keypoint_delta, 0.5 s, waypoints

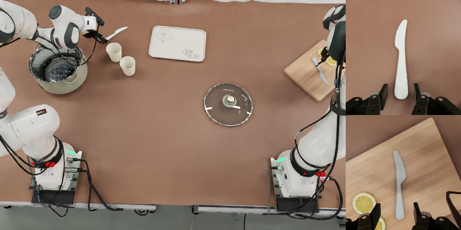R 792 1067 795, 1 100 0, -98 1 -22, 56. L -367 1156 980, 35 87 34, 69 1 -73, 46. Camera 1180, 1 91 41, 100 -2 0

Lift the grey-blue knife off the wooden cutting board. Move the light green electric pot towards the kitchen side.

R500500500495500499504500501 L491442500493501505496502495
